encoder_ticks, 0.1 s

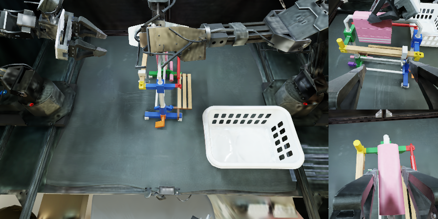R joints 10 30 -35 -53 103 94, 77 17 273, 80 -3 -60, -3 -100 0, 31. L joints 0 -53 54 22 22 -25, 30 180 293, 13 -92 -36, -99 -15 4, 59. Camera -399 -5 674, 50 2 -87, 1 -100 -2
2165,2388,1650,1449,3219,3122,31,2048,1440,2660,2294,2301,1759,59

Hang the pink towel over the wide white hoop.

2165,2393,1644,1448,3222,3118,48,2048,1440,2660,2294,2301,1759,60
